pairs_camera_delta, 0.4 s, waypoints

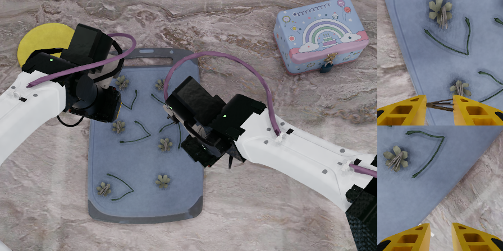R 33 35 839, -12 13 98, 73 -66 17, 20. L -173 -38 868, 7 13 99, 96 26 -11, 24. Camera 871, -2 -36 -93

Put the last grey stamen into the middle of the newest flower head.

R: position x=+96 y=-77 z=+26 rotation rx=-10.6 ry=+2.7 rz=-13.8 grip=-3 | L: position x=+96 y=+112 z=-49 rotation rx=+1.2 ry=+6.6 rz=+13.1 grip=-4
